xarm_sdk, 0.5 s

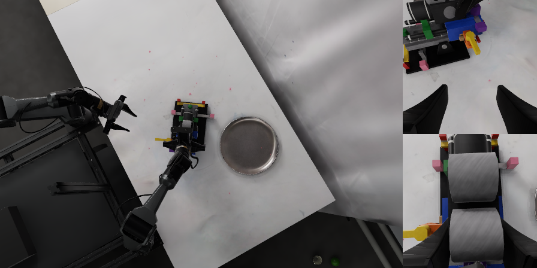R 349 -23 134, 28 42 -86, 83 -56 0, 48. L 182 141 165, 47 -61 -64, -79 -61 0, 59. Camera 310 -223 1442, 8 14 -99, 88 -48 0
right.set_servo_cartesian([349.3, -23.3, 133.9, -179.9, -30.4, 55.6])
right.set_gripper_position(408)
left.set_servo_cartesian([181.5, 141.1, 164.9, -179.6, -50.1, -52.9])
left.set_gripper_position(506)

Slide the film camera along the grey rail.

right.set_servo_cartesian([351.4, -29.6, 157.6, -181.4, -34.2, 55.7])
right.set_gripper_position(290)
left.set_servo_cartesian([181.5, 141.1, 164.9, -179.7, -50.2, -52.9])
left.set_gripper_position(513)
